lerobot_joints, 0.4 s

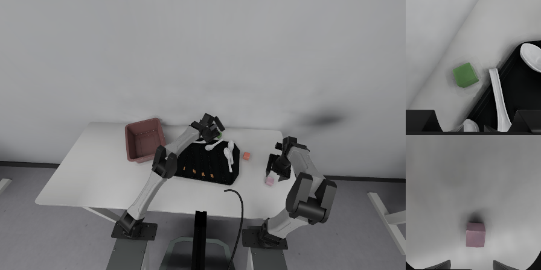R joints -16 96 70 -57 0 4, 271 -373 87, 12 -3 -99, -34 -94 -1, 60. L joints -31 154 146 -43 8 30, 538 -30 46, 45 -44 -78, -84 -50 -21, 29. Camera -100 -10 883, 62 2 -78, 6 -100 2
{"right_j1.pos": -15.7, "right_j2.pos": 96.5, "right_j3.pos": 70.4, "right_j4.pos": -57.2, "right_j5.pos": 0.1, "right_j6.pos": 4.0, "right_grip.pos": 81, "left_j1.pos": -31.2, "left_j2.pos": 154.0, "left_j3.pos": 145.7, "left_j4.pos": -43.2, "left_j5.pos": 7.7, "left_j6.pos": 29.5, "left_grip.pos": 39}

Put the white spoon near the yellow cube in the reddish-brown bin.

{"right_j1.pos": -16.3, "right_j2.pos": 97.1, "right_j3.pos": 70.3, "right_j4.pos": -56.8, "right_j5.pos": 0.3, "right_j6.pos": 5.3, "right_grip.pos": 81, "left_j1.pos": -31.3, "left_j2.pos": 154.0, "left_j3.pos": 144.9, "left_j4.pos": -43.4, "left_j5.pos": 7.4, "left_j6.pos": 29.2, "left_grip.pos": 0}
